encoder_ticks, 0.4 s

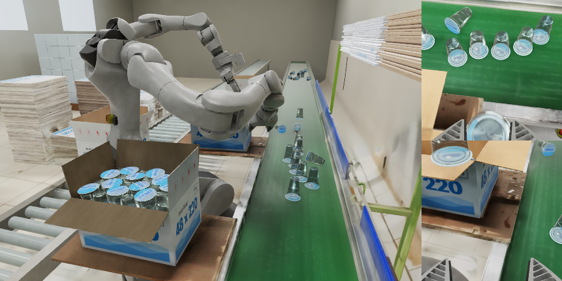R joints -96 -74 13 -124 55 -44 34, 508 -190 259, 48 61 -63, 80 -60 3, 69. L joints -28 38 101 -98 -129 60 24, 567 -6 351, 34 -34 -88, -72 -70 0, 39. Camera -375 -1036 646, 56 76 -34, 81 -59 0
956,1208,2201,640,2669,1550,2436,69,1732,2485,3200,938,584,2727,2327,39

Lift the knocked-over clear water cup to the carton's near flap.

827,1241,2254,839,2513,1734,2628,70,1777,2630,3152,973,1023,2806,1896,25
